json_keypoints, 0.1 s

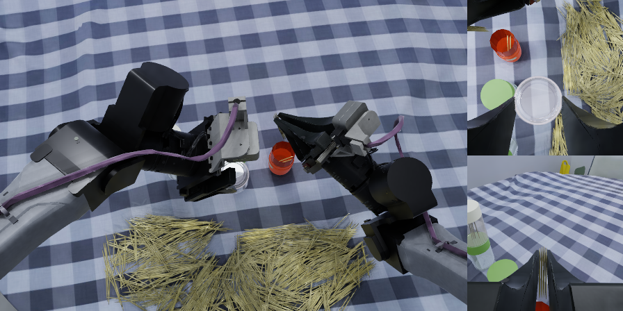R 434 -43 171, 60 78 15, 79 -61 2, 8. L 343 34 164, 10 -79 -60, -99 -14 2, 46. Camera 155 12 757, 34 3 -94, 7 -100 -1
{"right": {"points": [361.4, -137.1, 153.1, 422.5, -34.4, 171.0, 444.5, -51.4, 171.5]}, "left": {"points": [331.0, 129.0, 235.5, 310.2, 29.0, 164.3, 376.0, 38.3, 163.1]}}

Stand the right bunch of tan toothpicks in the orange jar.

{"right": {"points": [357.8, -139.4, 113.6, 421.2, -37.6, 125.0, 438.7, -50.9, 124.9]}, "left": {"points": [330.8, 128.7, 235.9, 313.2, 29.3, 164.4, 372.5, 37.7, 163.3]}}
